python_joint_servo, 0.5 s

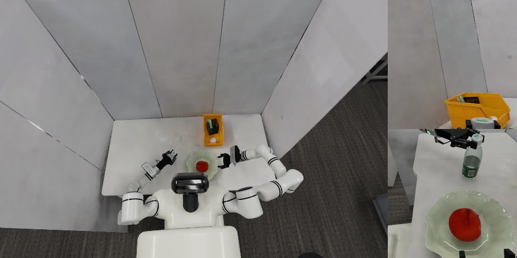R joints 19 68 -123 -80 -63 -59 90, 298 -191 136, 10 66 -74, 99 -9 4, 58. L joints 7 -119 92 55 50 68 -38, 356 108 165, 68 -73 0, -72 -67 -18, 31. Camera -120 -20 1400, 47 -1 -88, -4 -100 -1
right.servo_j([0.333, 1.194, -2.138, -1.398, -1.101, -1.037, 1.570])
right.gripper.move(0.058)
left.servo_j([0.130, -2.074, 1.612, 0.963, 0.873, 1.182, -0.655])
left.gripper.move(0.031)

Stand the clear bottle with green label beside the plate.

right.gripper.move(0.059)
left.servo_j([0.225, -2.158, 1.687, 0.829, 0.700, 1.328, -0.520])
left.gripper.move(0.000)
